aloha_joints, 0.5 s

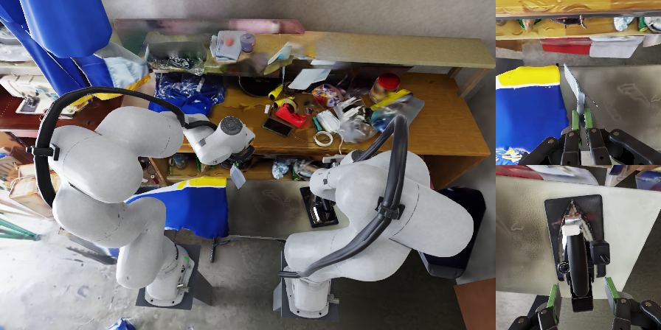R joints 2 -13 -25 -172 -9 165 -28, 313 -371 71, 8 2 -100, 25 -97 0, 59. L joints -85 -9 57 -151 32 152 -61, 404 44 141, 21 2 -98, 11 -99 1, 9. Camera -190 -46 1113, 52 3 -86, 7 -100 0
[-1.486, -0.164, 0.990, -2.629, 0.558, 2.653, -1.065, 0.10, 0.037, -0.220, -0.437, -3.008, -0.149, 2.880, -0.483, 0.68]

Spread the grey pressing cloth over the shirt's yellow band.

[-1.508, -0.151, 0.978, -2.629, 0.541, 2.653, -1.072, 0.00, 0.037, -0.220, -0.437, -3.008, -0.149, 2.880, -0.483, 0.67]
